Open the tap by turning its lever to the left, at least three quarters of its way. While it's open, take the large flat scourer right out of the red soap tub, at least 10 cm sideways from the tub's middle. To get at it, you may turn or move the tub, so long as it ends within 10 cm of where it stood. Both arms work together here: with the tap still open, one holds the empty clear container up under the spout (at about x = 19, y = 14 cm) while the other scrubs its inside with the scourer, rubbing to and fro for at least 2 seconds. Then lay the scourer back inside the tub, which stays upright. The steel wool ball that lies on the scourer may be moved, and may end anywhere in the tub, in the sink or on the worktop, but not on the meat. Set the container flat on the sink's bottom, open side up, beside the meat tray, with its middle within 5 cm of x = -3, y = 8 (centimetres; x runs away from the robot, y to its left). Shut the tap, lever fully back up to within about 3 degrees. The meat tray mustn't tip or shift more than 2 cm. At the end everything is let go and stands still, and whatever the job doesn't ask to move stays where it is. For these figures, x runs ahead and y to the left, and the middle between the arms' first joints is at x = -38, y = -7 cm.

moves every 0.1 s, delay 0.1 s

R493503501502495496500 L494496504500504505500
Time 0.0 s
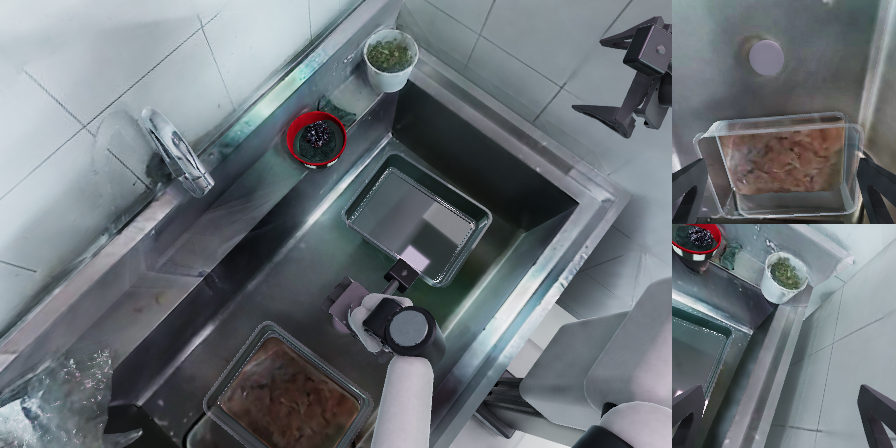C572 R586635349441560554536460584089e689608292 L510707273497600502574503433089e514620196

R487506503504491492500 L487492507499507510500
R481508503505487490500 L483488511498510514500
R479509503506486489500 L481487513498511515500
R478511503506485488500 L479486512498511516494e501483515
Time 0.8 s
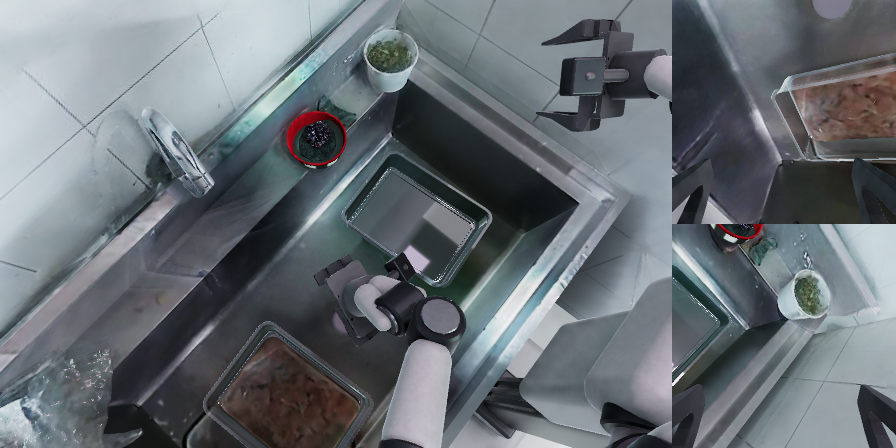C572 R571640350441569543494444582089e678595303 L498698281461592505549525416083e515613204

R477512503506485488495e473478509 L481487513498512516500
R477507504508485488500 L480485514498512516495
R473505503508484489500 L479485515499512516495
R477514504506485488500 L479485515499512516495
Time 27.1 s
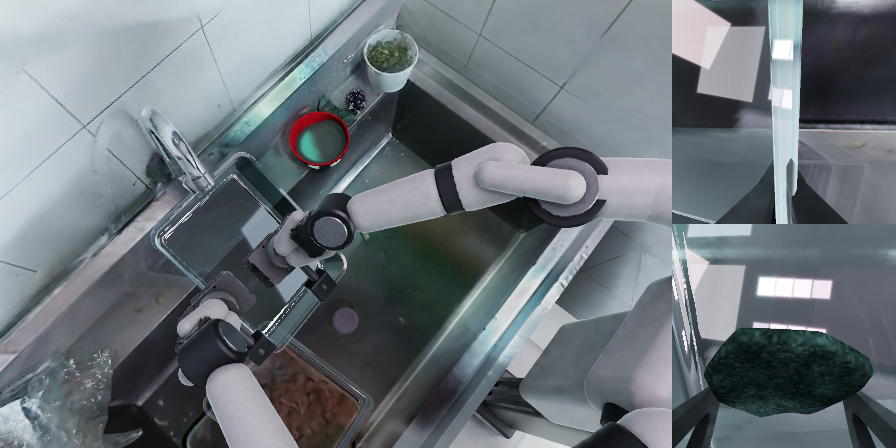C572 R469708306465591522435493424073e564621301 L448697284472589536429506429004e509621207

R522517486 L508508496498501497496
R519513486 L502503500
R516511486 L498498502
R512510489 L497497502
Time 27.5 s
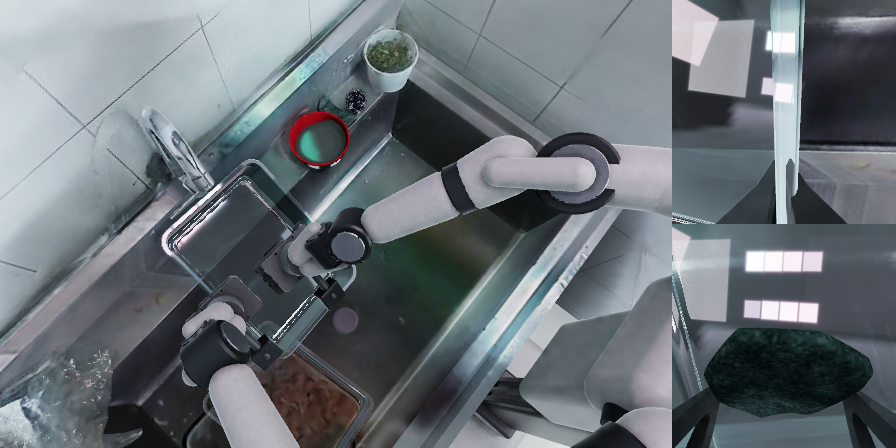C572 R474711303463590524433493426073e566619305 L451700282476591533429507430004e509621207

R504505497 L497497502
R498502502 L498497502
R497501502 L498498501
R497502502
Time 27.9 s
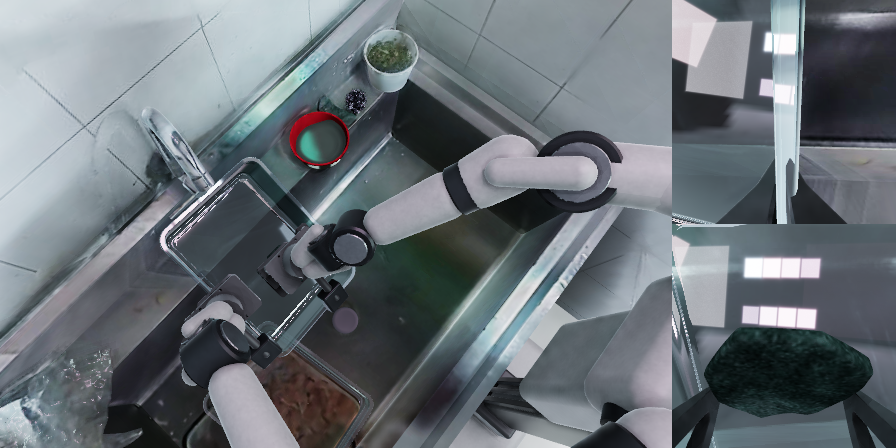C572 R474711303464590524434493426073e566618305 L451699283475590534429507430003e509621207

R497502502
R497501504 L502501499
R496500504 L502501500
R496500504 L503501500
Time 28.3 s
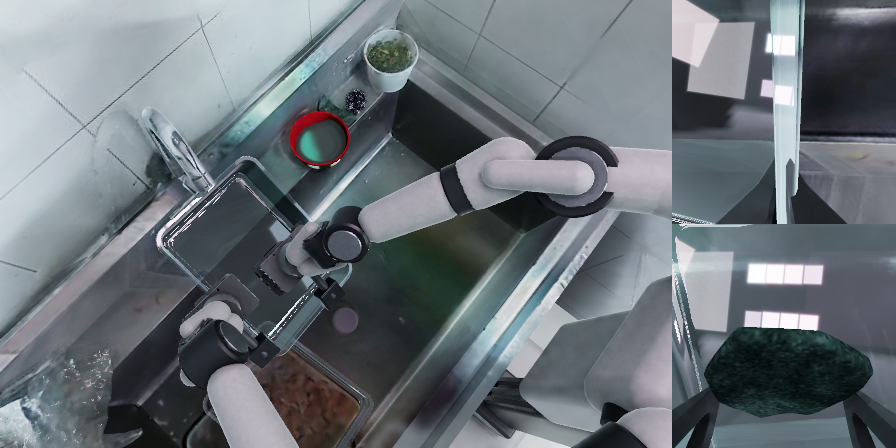C572 R473710303464591523434493425073e566619304 L449699283474590534429506429004e509621207

R498501503 L504502500
R500503502 L504503500
R500503502 L505504500
R500502502 L505504500
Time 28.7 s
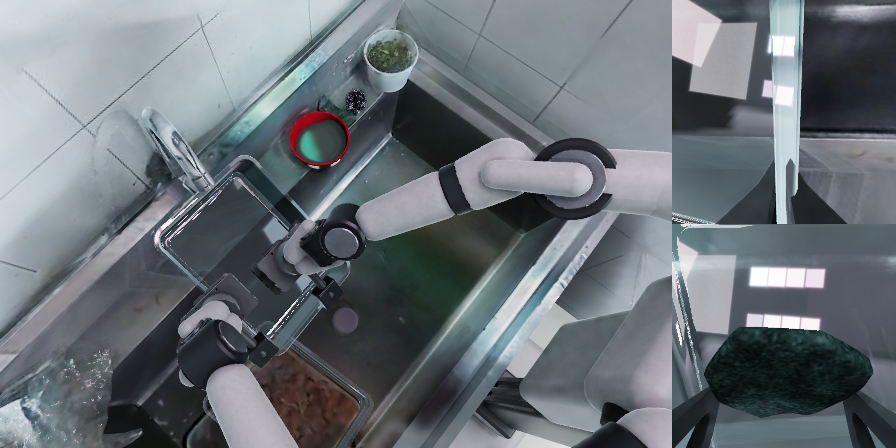C572 R472710303464591522435493425073e565619303 L449698283473590534429506429004e509621207

R500502502 L505504500
R500502501 L504503500
R500502502 L505504500
R500502502 L504503499
R500502502 L504503500
R500502502 L504503500
R500502502 L504503500
R500502502 L504503500
R500502502 L504503500
R501494502498501499490 L504503500
R502486503497501497490 L504503500
R502473504496501495490 L503503499
R501464504495501494490 L500503498
R502466504495501495490 L496503496
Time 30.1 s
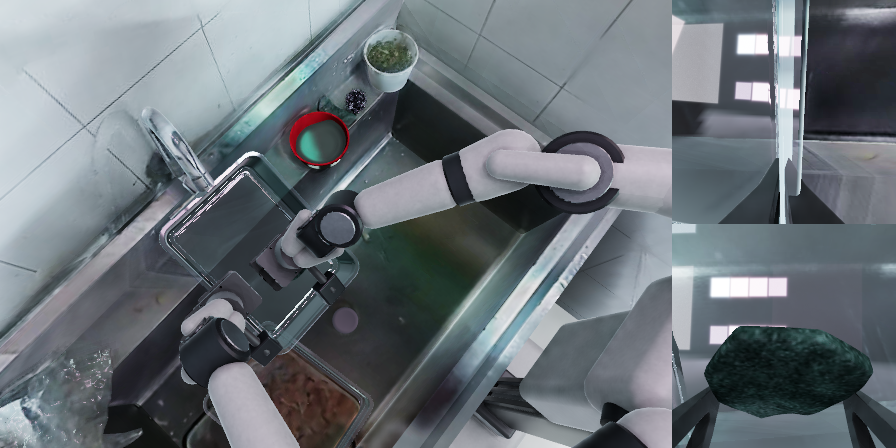C572 R473704303469594517435492425073e566616304 L451698284476590536428508431002e509621207

R505468509495501495490 L494503494
R508467510495501493490 L495502495
R507465512495501494490 L496502496
R512477520497501496490 L497502496
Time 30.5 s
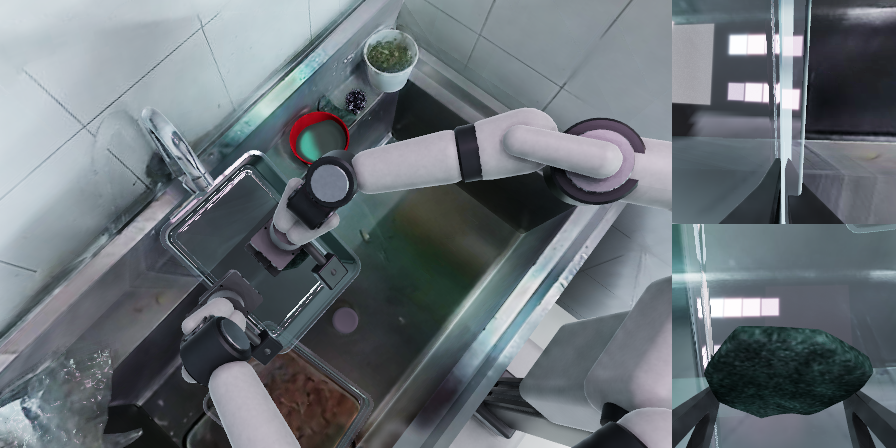C572 R475690306477597510435492425073e567611305 L451698285476590536428508431002e509621207

R519490526 L498501497
R523495533 L498501498
R513496520
R510496520
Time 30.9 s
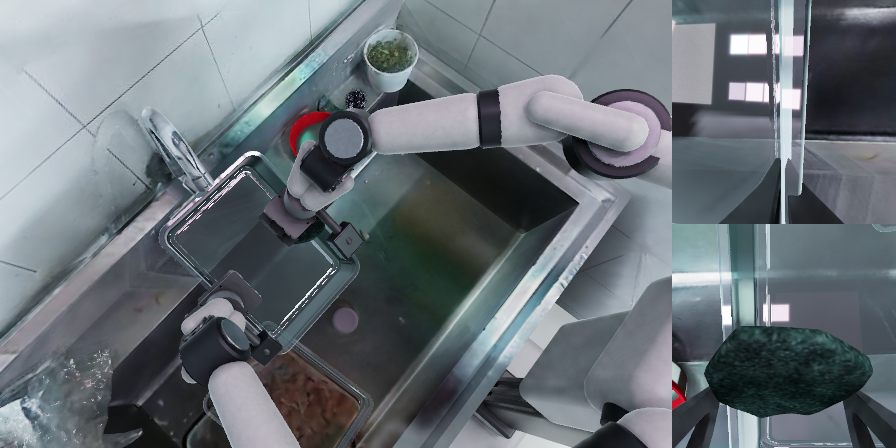C572 R483686317480598509433494426073e572607310 L451698284475590535428508431002e509621207

R514499523500502501490
R518501529
R510499525501503501490
R505499526503505502490 L505502497500500499498
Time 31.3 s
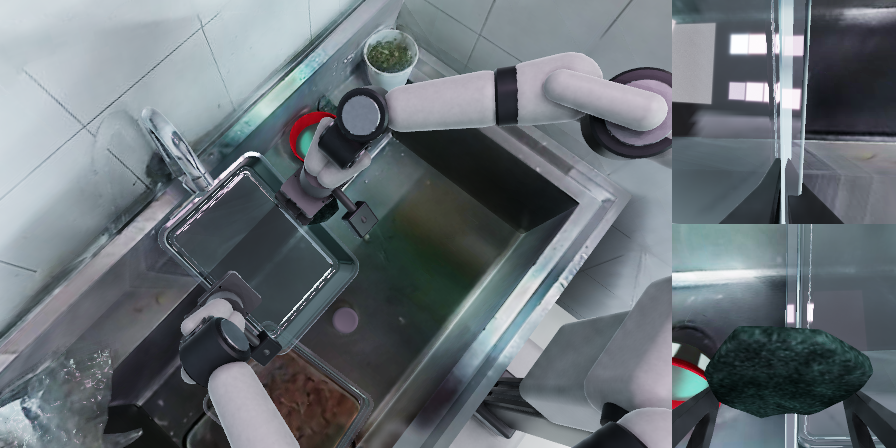C572 R488686325480598509432493427073e576604314 L451698284475590535429508430002e509621207

R505502531505507502490 L510503494
R506503534505507503490 L513504493500500498498
R504501524504505502490 L507501495
R500502525505507502490 L514504491500499497498
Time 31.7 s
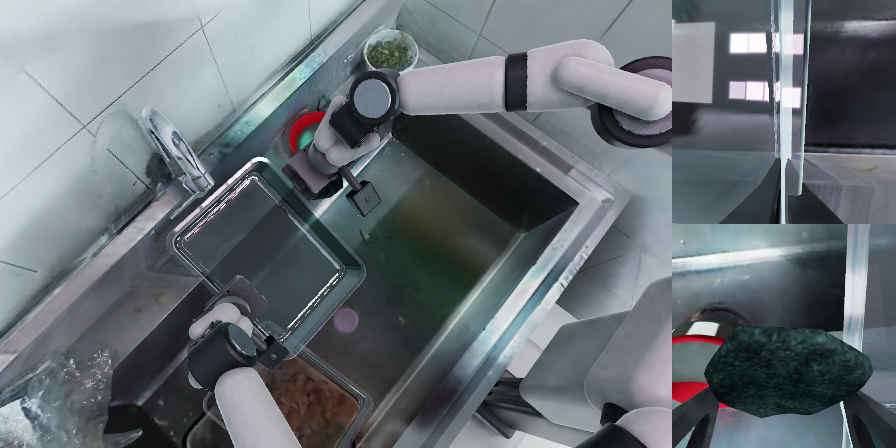C572 R491686337479596516427495432073e578604317 L454700282477591534428508431002e510620205

R497503530507509503490 L526508487499498495498
R497506532507510503490 L530510484499498494498
R498506533507510503490 L527509483499498494498
R499508533508510503490 L528510483499498494498
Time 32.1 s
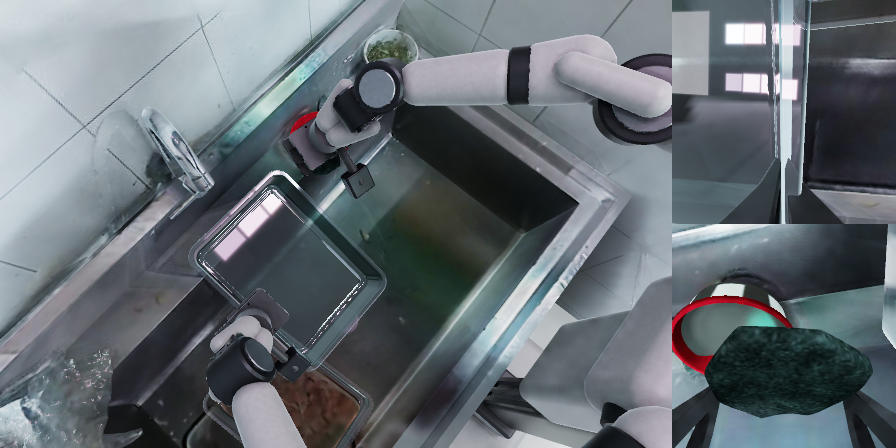C572 R490686349476593527420497440073e579605318 L464704276483593532430511429002e512618200

R499508532508510503490 L529511484499498494498
R499507520505507501490 L520508490499499496498
R500514514503505500490 L518511493499498496498
R499522514503504501490 L523517494498498495498
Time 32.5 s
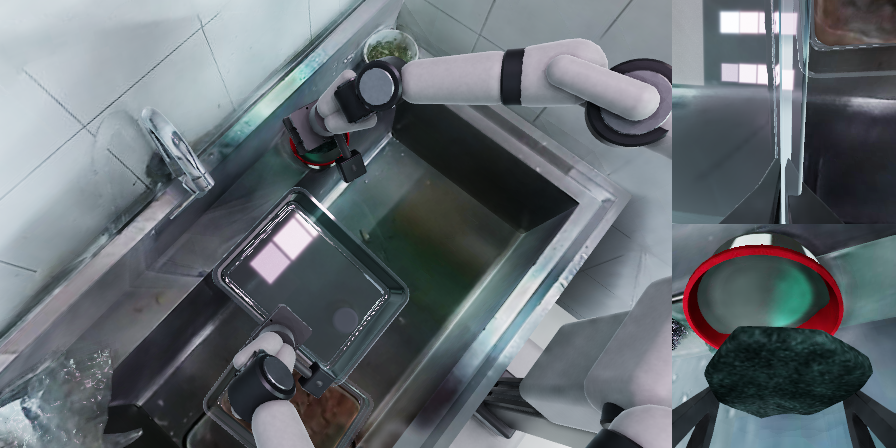C572 R489688360476590537414498449073e578608319 L473708271488595529432514428002e515616196

R500528516503504501490 L530522492497498493498
R500520511502503500490 L521516494498498495498
R498515503 L516517499498498496498
R498517498 L517524501498498495498
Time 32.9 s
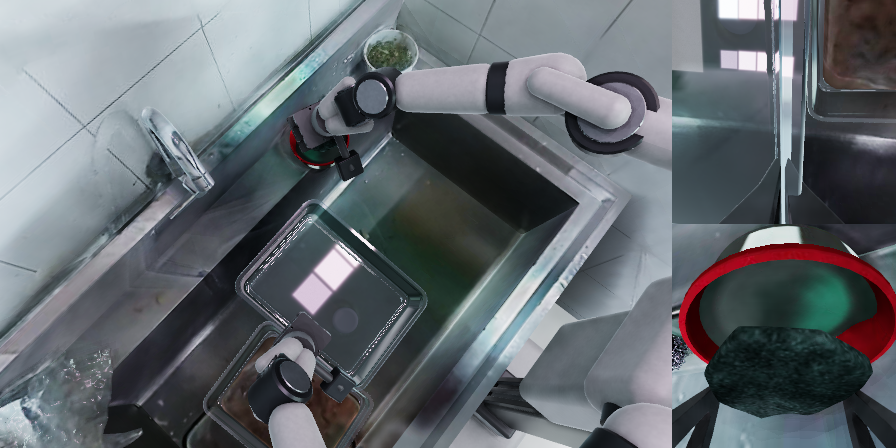C572 R491697365479589541412501453073e576614319 L482716267494597525435515426002e515618195

R498518499 L522529502497498493498
R499513500 L519522503498499494498
R500513500 L517522503498498495498
R498511500 L517526504497497495498
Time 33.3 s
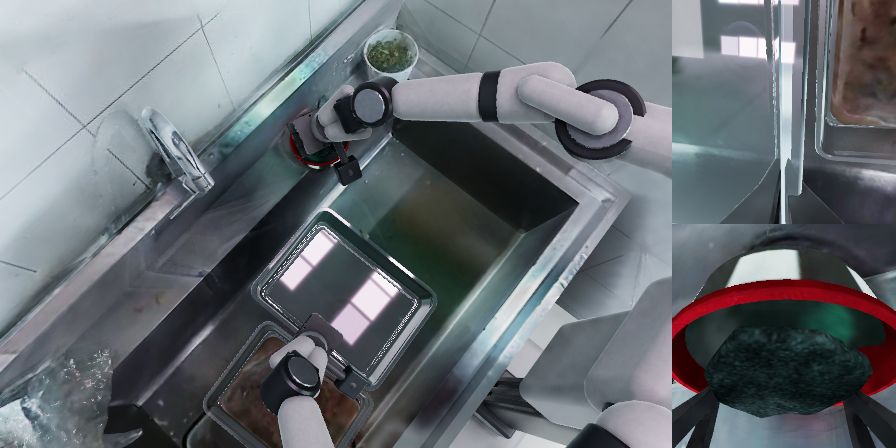C572 R490702365479589541412501453073e575617319 L489725267500598520437516424002e513623197

R498512500 L521531506496498494498
R499510499 L517521506498499495498
R499506498500501501514 L514523505499499496498
R498501500500501501511 L512530503498498497498
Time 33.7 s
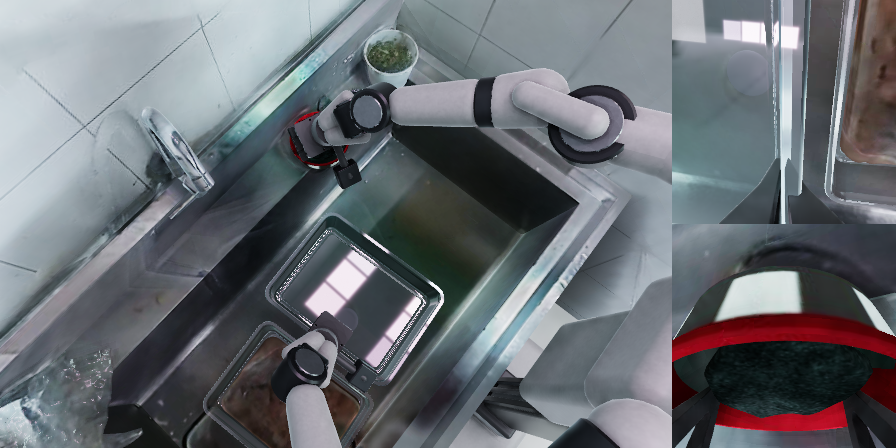C572 R490706365479589541412501453073e574620319 L495735268505599516440516422002e511629201

R499500500500500501508 L514536503498499496498
R499501498 L512524505499500497498
L506524504
L500529505
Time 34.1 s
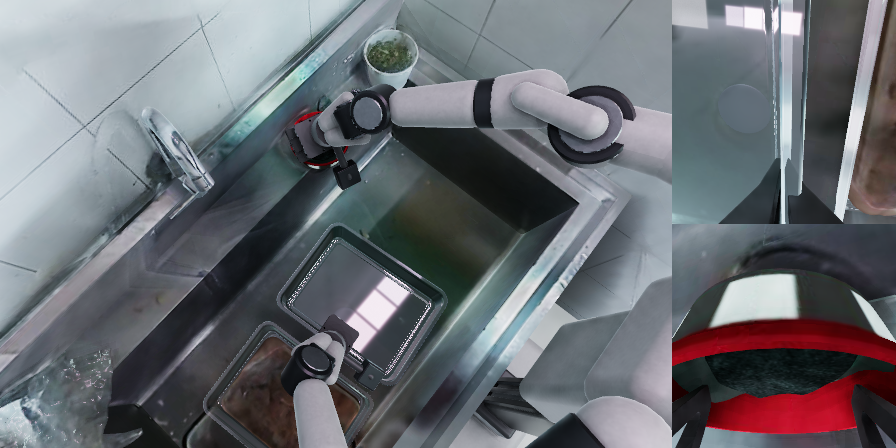C572 R490706365478588541412500453082e574620319 L499747267509599512442515420002e510637204

L501529504
R499492501 L507525503
R499483501 L503521506
R504472499 L500516507
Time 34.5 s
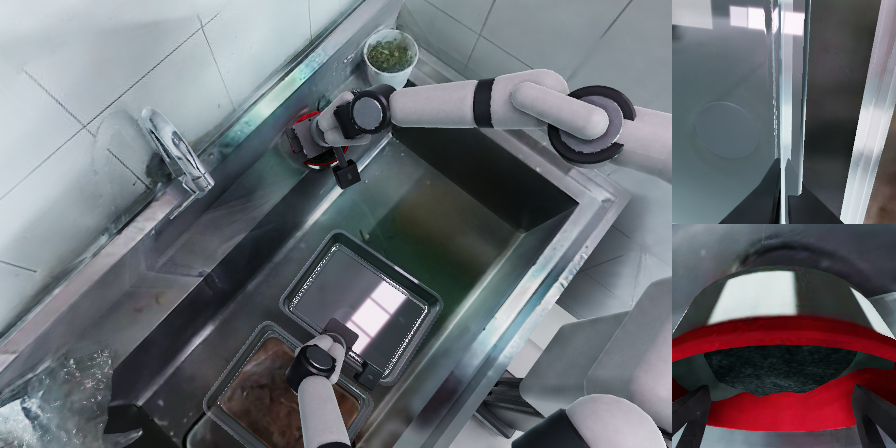C572 R489705365478588541412500453082e575619319 L499758267509599511442514420002e510644207

R510465500 L501513506
R513468504 L502509506
R518475504 L502505505
R522483501 L501501506
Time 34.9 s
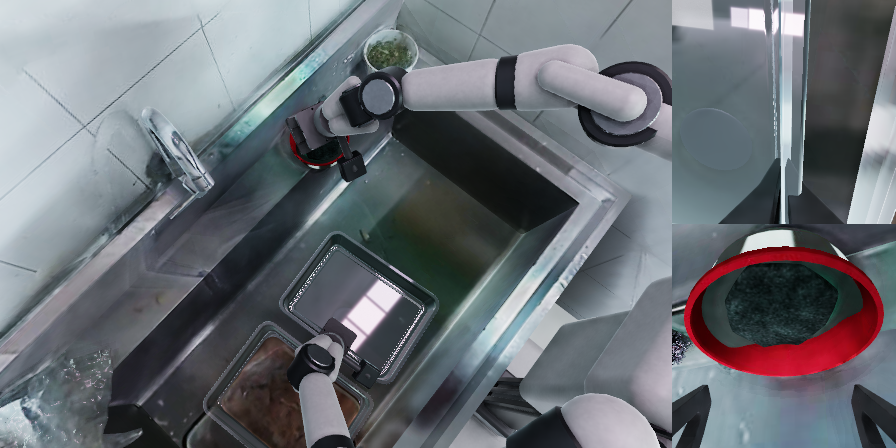C572 R492693363476588540413498452082e579609320 L499762267509599511442514420002e511648209

R520487501 L499499505
R516487503 L500499504
R512489502 L500499504
R509493501 L500499504
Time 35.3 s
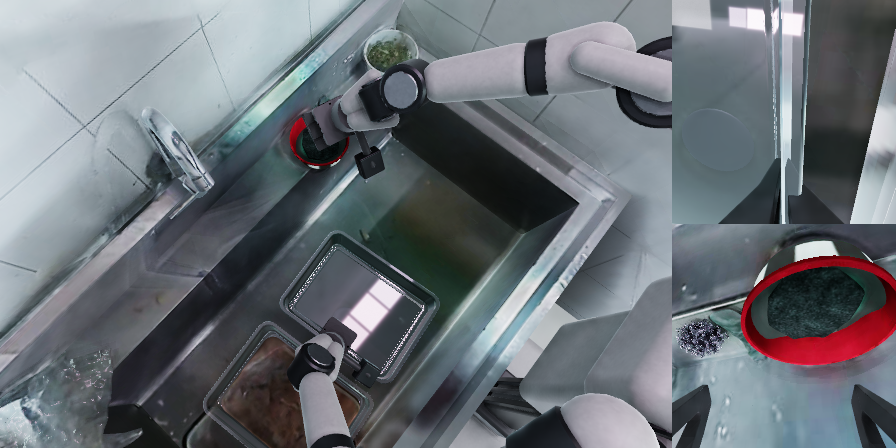C572 R499689363478589541412500452082e585602322 L499763268509599512442515420002e511649209

R507494500 L500500503
R507495500 L501500503
R506495500 L501500502
R505495501
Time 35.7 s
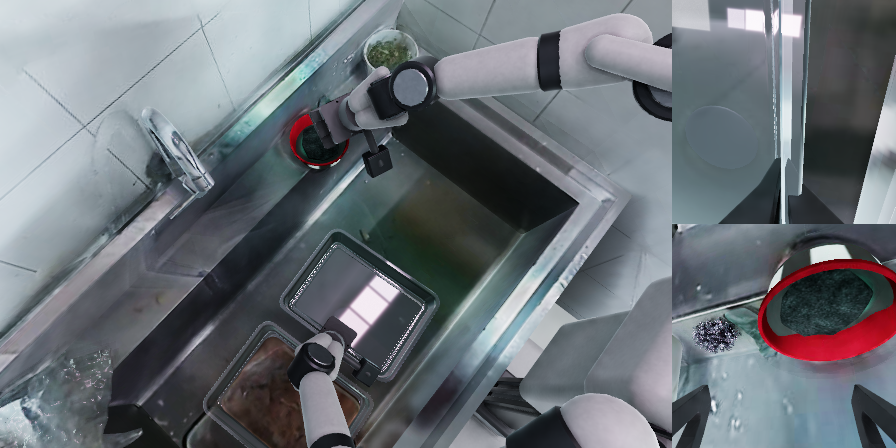C572 R502687363478588541412500452082e588599322 L499763268509599513442515420002e511649209

R505496500
R505496500
R504496500
R502497500
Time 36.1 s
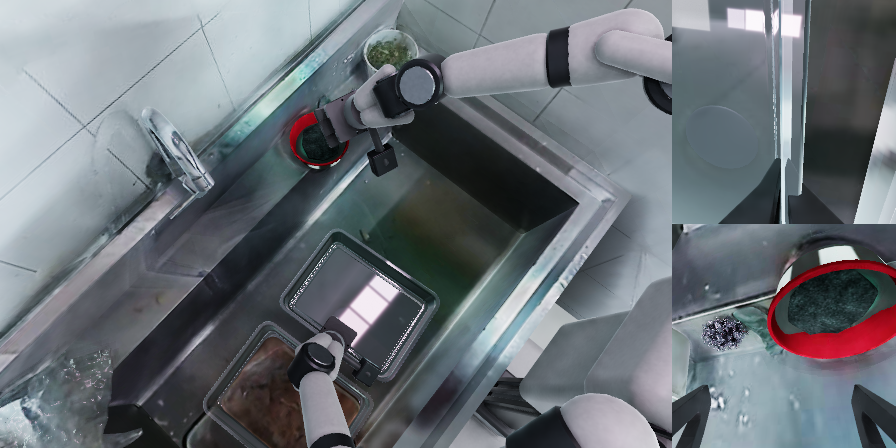C572 R504686363478588541412500452082e589597322 L499763268509599513442516420002e511649209

hold
hold
hold
L500500500500500499522
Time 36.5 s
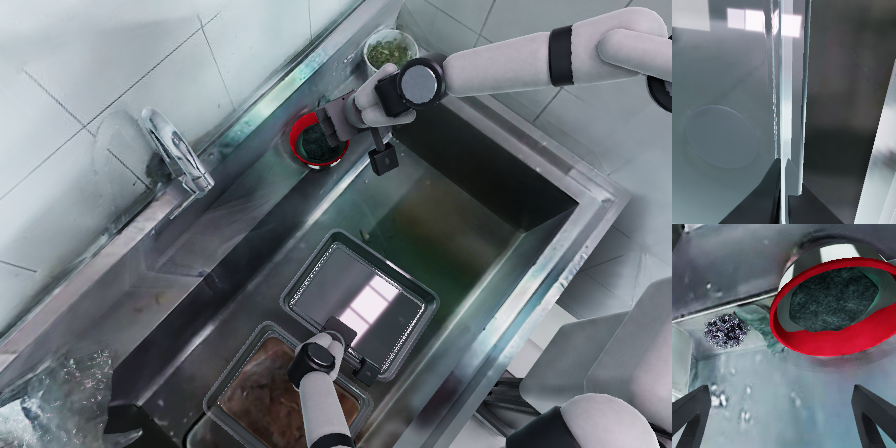C572 R504685363478588541412500452082e590597322 L499763268509599513442516420002e511649209

L500500500500500499522
L500500499500500500516
L501501498
L500501497
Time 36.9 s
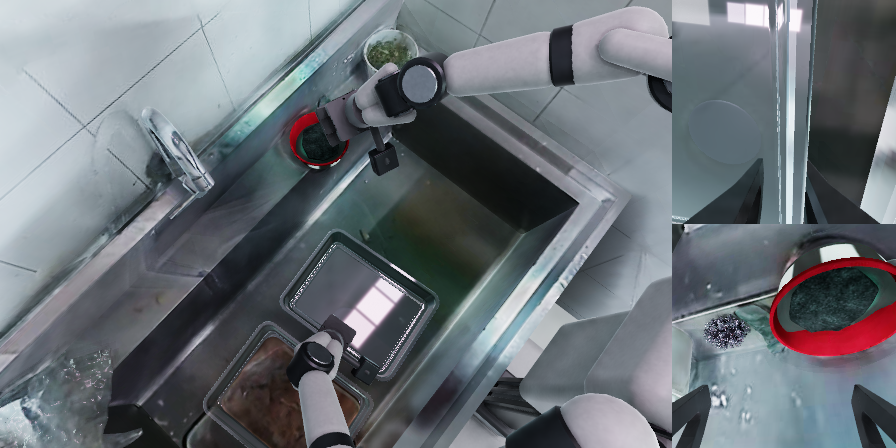C572 R504685363478588541412500453082e590597322 L499762269509599514442516420022e511649210

L500501498
hold
L499491498
L498483497
L495466495
L492453492
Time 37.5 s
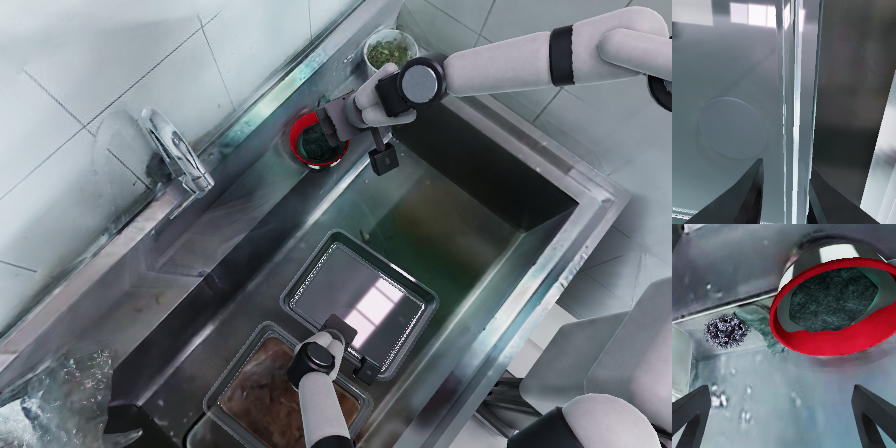C572 R504685363478588541412500453082e590597322 L499758269510598515442518421022e511646208

L486452498504495502500
L481457505509491503500
L481465511513488503506
L483469515515488503506
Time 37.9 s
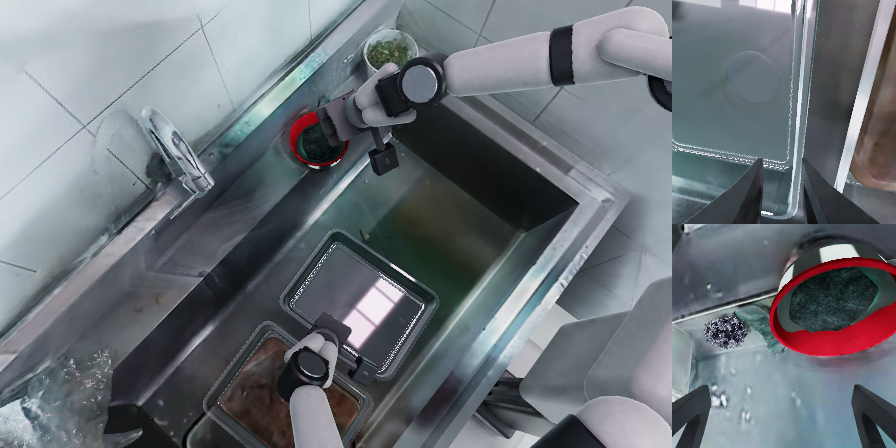C572 R504685363478588541412500453082e590597322 L495741271506597523447523418023e511634201

L483470516515488503507
L483470516515488503500
L482469516516488504505
L482468516516488504500
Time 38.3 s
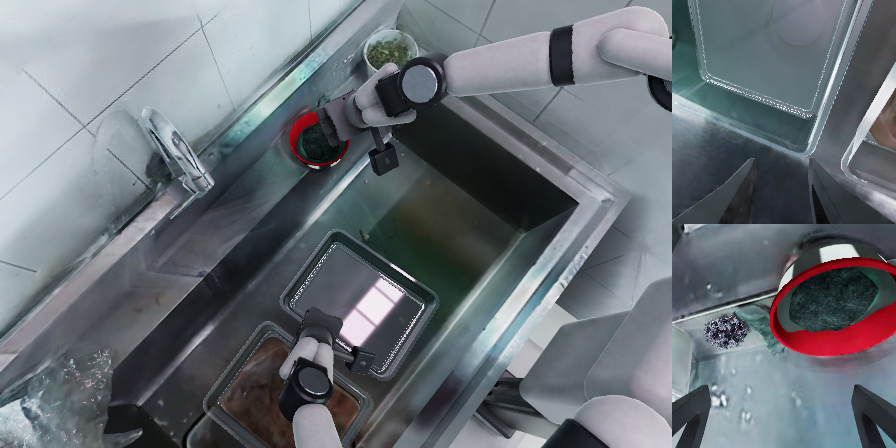C572 R504685363478588541412500453082e590597322 L489730277497590544459539418031e513628195

L482469516515488503505
L482470516515488503500
L482469517516488503505
L483469516516488503500
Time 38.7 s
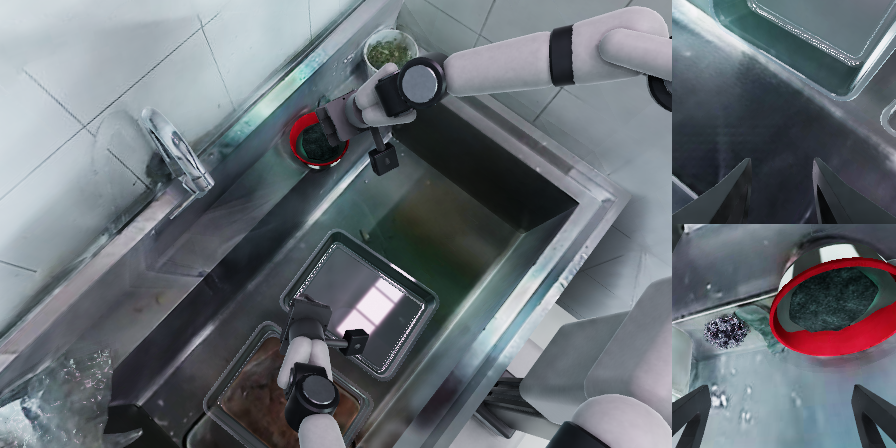C572 R504685363478588541412500453082e590597322 L482717285485577561470556422037e515625192

L483470516515488503505
L485471516515488502500
L484471516515488502505
L484471515516488503500
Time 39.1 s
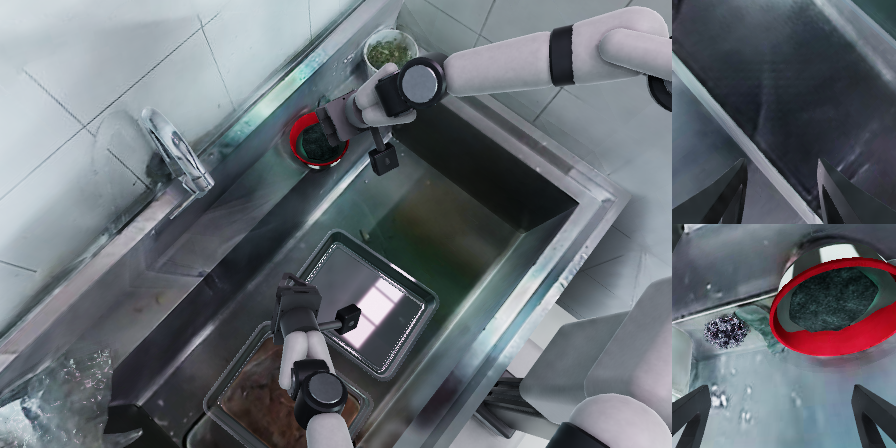C572 R504685363478588541412500453082e590597322 L476705292471562573480571432042e516624191

L484471515516488503505
L485471517515489502500
L485471518515489502506
L487470520516489503500
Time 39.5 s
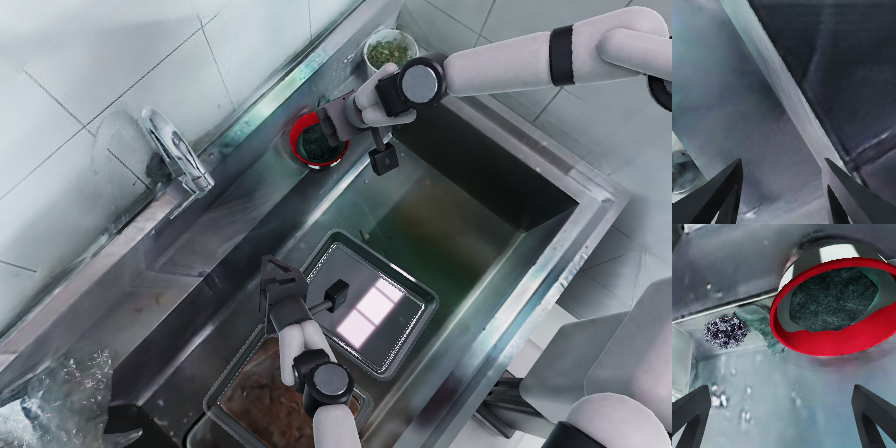C572 R504685363478588541412500453082e590597322 L468693297455543578486583446048e515626192

L488472519516489502505
L487472519516489502500
L487471519516489502505
L488472519516489502500
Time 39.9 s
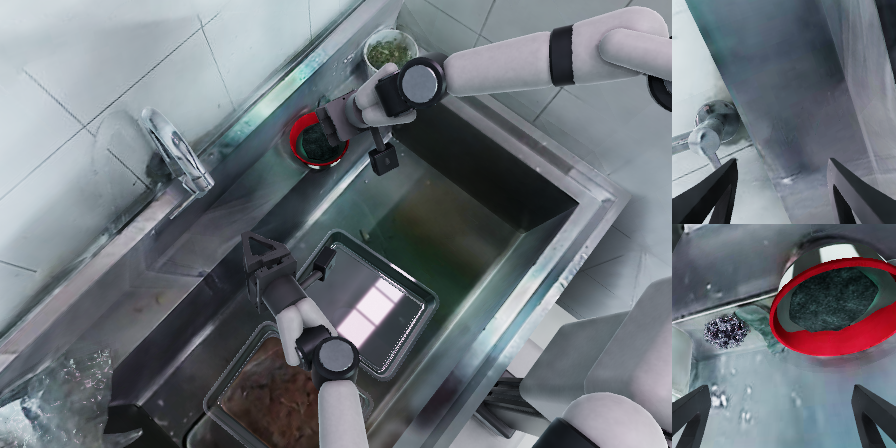C572 R504685363478588541412500453082e590597322 L462680304440523577489593464054e513631195

L488472519516489502505
L488473519516489502500e495534515
L484479521513492501500e496536517
L483490522509494500500
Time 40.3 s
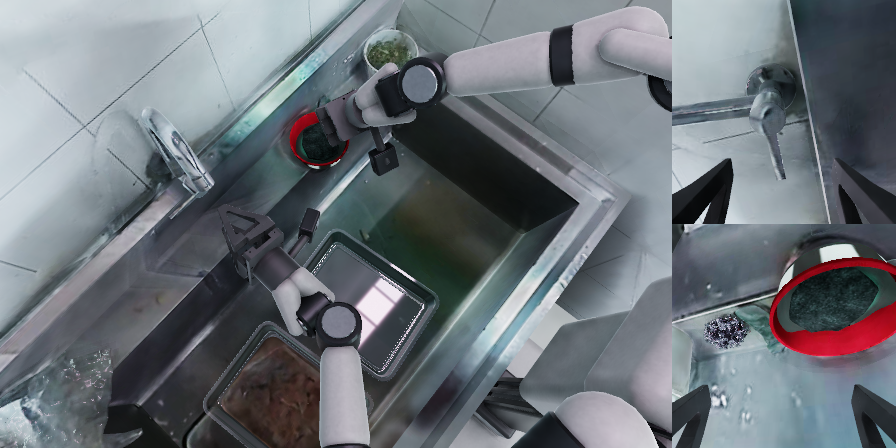C572 R504685363478588541412500453082e590597322 L455667311428503570489598485059e510641202

L479499523504497499500
L477501523
L480498520e499517519
L485496519e500517517
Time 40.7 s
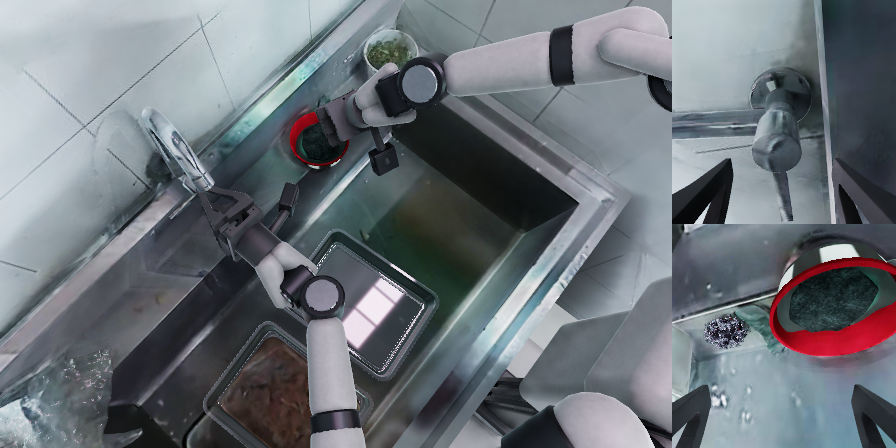C572 R504685363478588541412500453082e590597322 L446666319425499567489599489059e509649210

L493500511501500499462
L499508505499500498462
L501502502500500499477
L501498502500500500493
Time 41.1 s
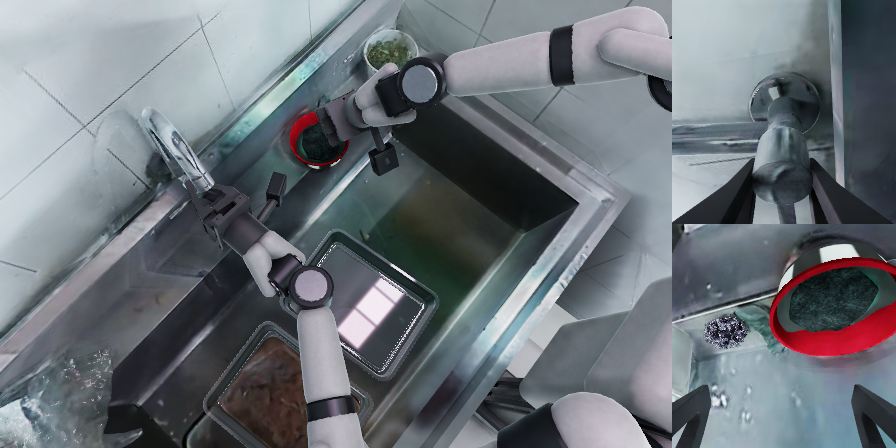C572 R504685363478588541412500453082e590597322 L443666322425499566490599490030e509653213

L501499502500500500492
L501498503500501500492
L501498503484501514490
L501498502468500528490
L502497503461501533490
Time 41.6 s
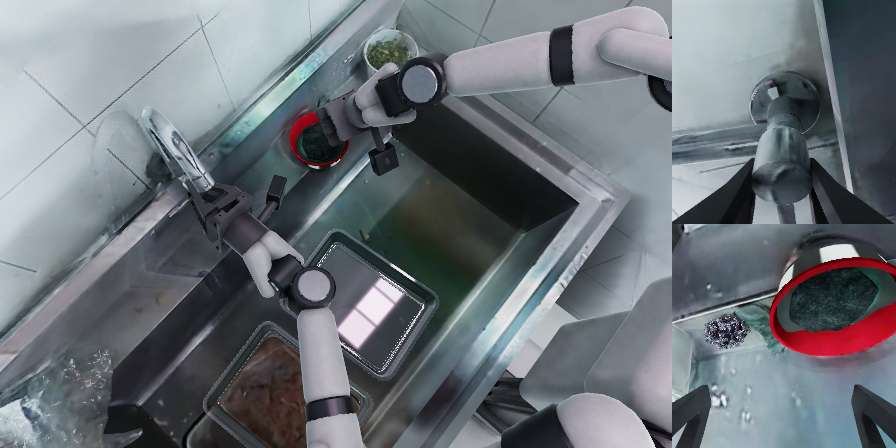C572 R504685363478588541412500453082e590597322 L443666322425498566476594475030e509649214

L501496503462501533490
L501498503462501533490
L501498503461500533490
L500499502461500533490
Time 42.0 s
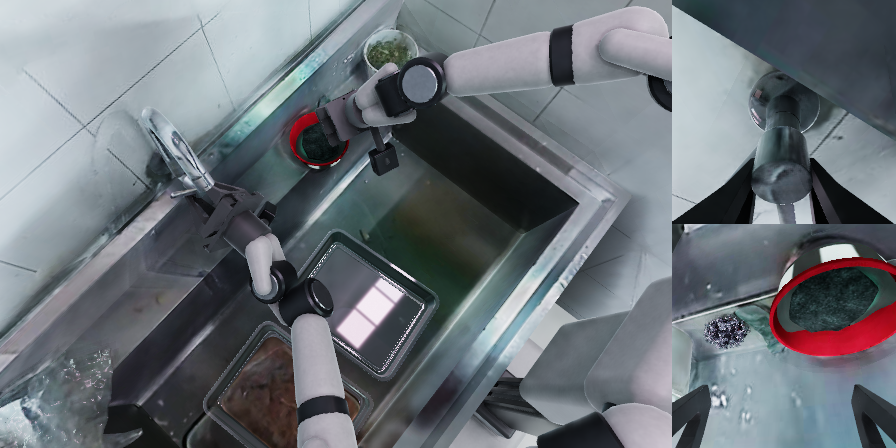C572 R504685363478588541412500453082e590597322 L444664323426498567440545434030e508634216

L500500502462500533490
L499501501478500519521
L499502500493499505520
L499502499499499500515
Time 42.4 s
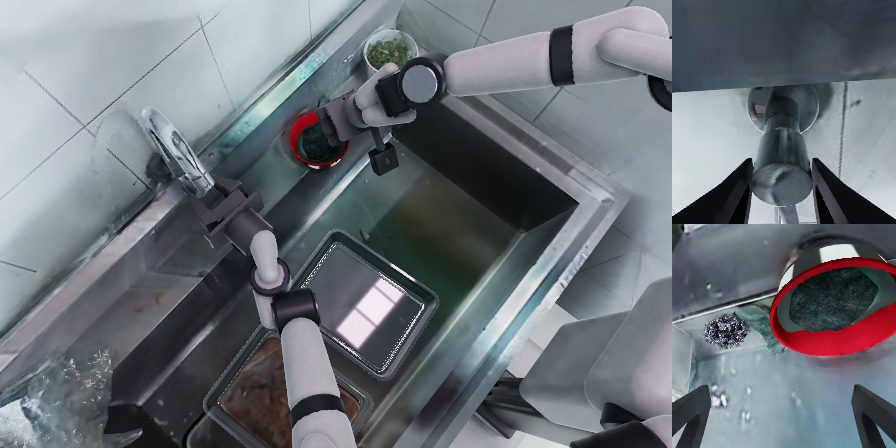C572 R504685363478588541412500453082e590597322 L444664324426498568433494426041e509625219

L499503499
hold
hold
L499501499
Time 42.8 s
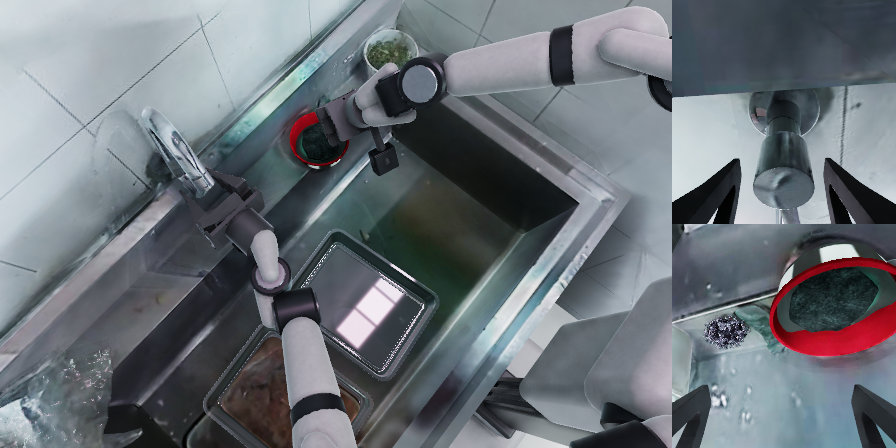C572 R504685363478588541412500453082e590597322 L444665324426499567433494426049e509625219

L504501494
L510501489
L516499486
L513494484
L510494486
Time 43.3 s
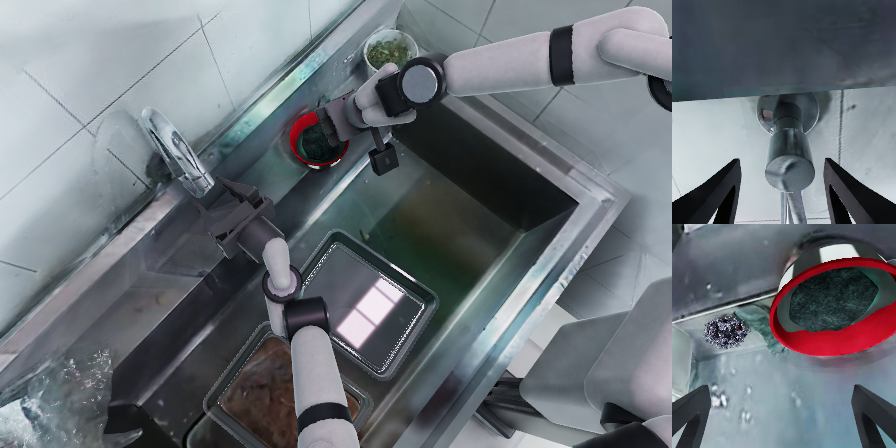C572 R504685363478588541412500453082e590597322 L449667320426501567433493426049e509623216

L508496488
L507496491
L503496494
L503495495
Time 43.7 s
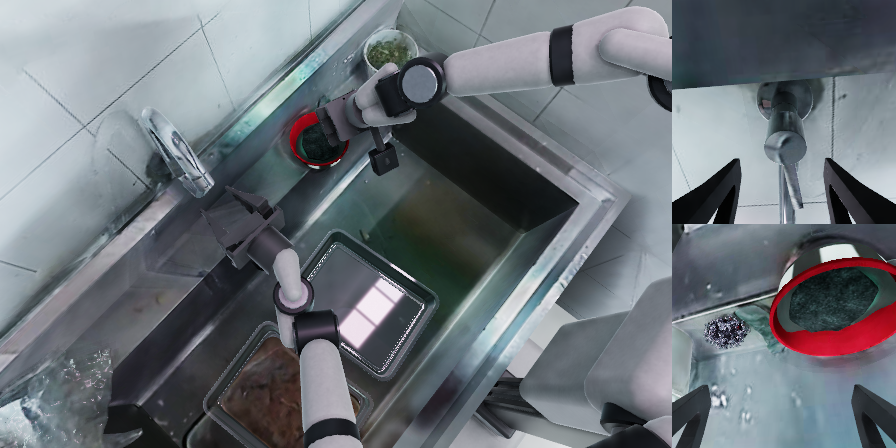C572 R504685363478588541412500453082e590597322 L452667317426501567433493426049e510621213

L504496495
L504497494
L504497495
L504496494
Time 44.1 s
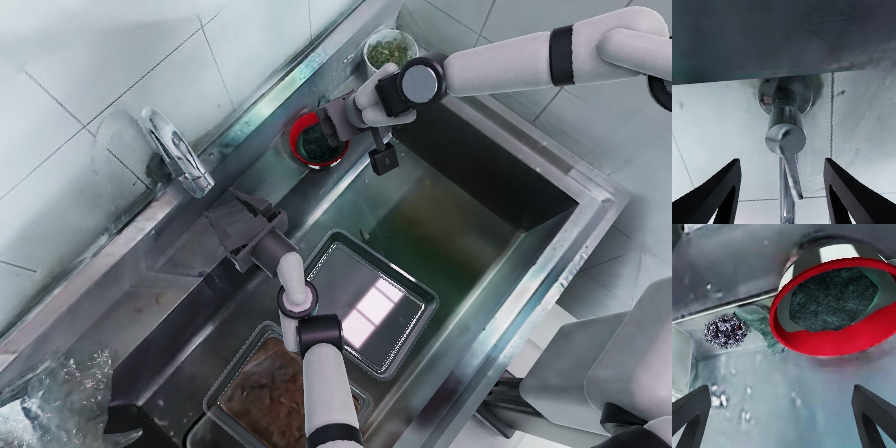C572 R504685363478588541412500453082e590597322 L454667315426500567433493426049e511621211

L504496495
L502496496
L500497497
L500496498
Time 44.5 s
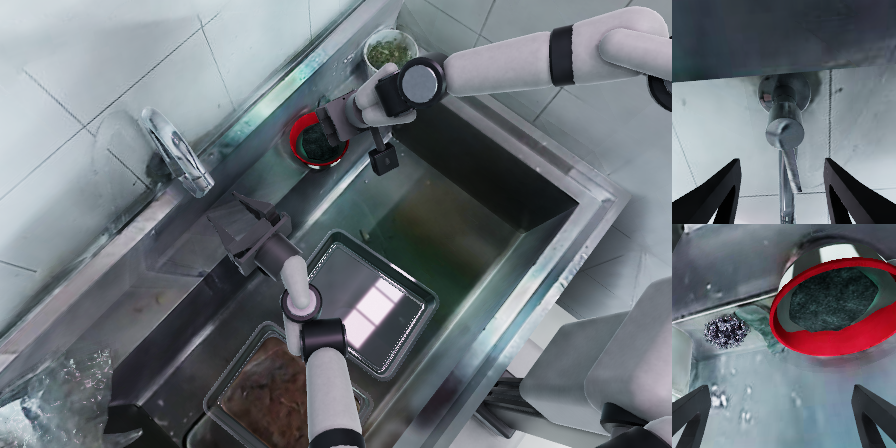C572 R504685363478588541412500453082e590597322 L455667314426500567433493426049e511620210

L500497498
L500497498
L501497499
L500498499
hold
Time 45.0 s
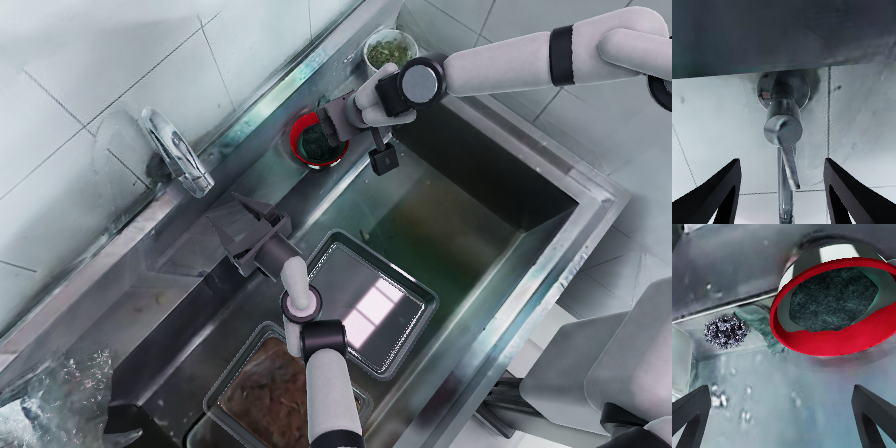C572 R504685363478588541412500453082e590597322 L455666314426500567433493426049e511620210

hold
hold
hold
hold
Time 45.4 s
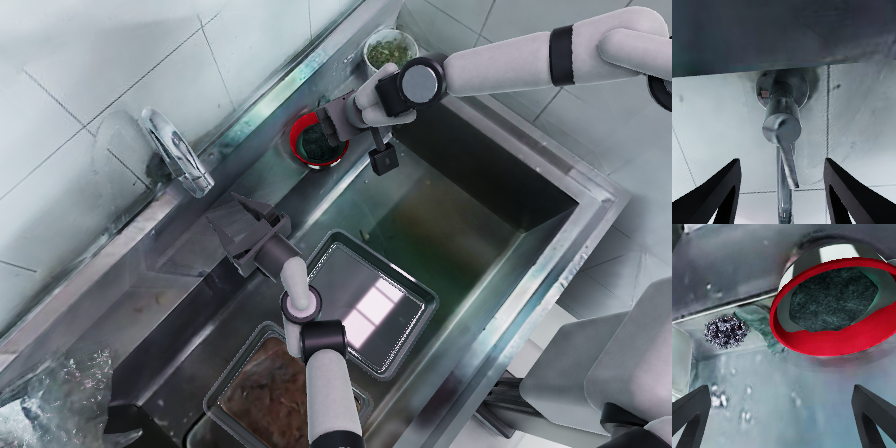C572 R504685363478588541412500453082e590597322 L455666314426500567433493426049e511620210

hold
hold
hold
hold
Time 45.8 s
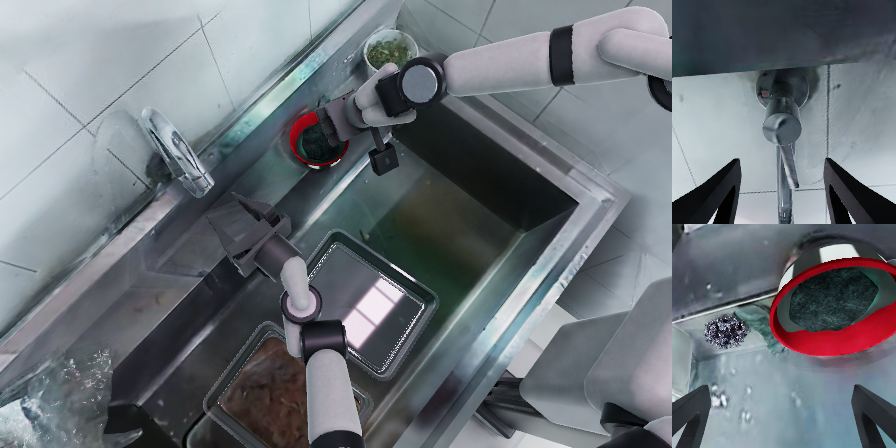C572 R504685363478588541412500453082e590597322 L455666314426499567433493426049e511620210

hold
hold
hold
hold
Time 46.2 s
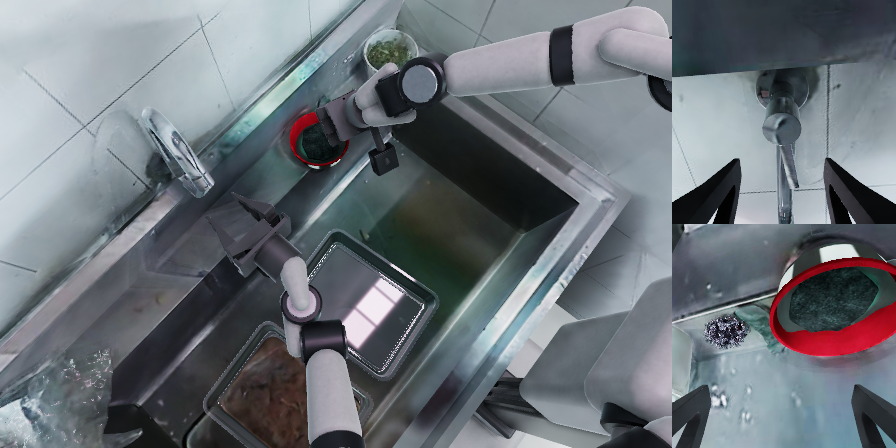C572 R504685363478588541412500453082e590597322 L455666314426499567433493426049e511620210

hold
hold
hold
hold
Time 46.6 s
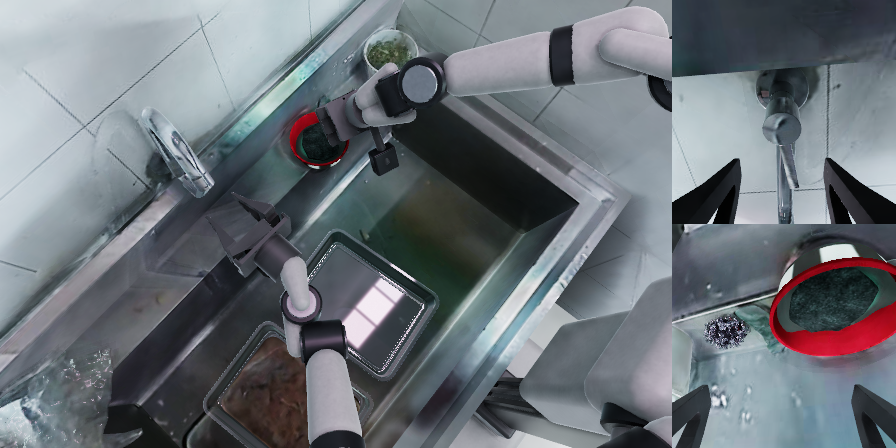C572 R504685363478588541412500453082e590597322 L455666314426499567433493426049e511620210

done
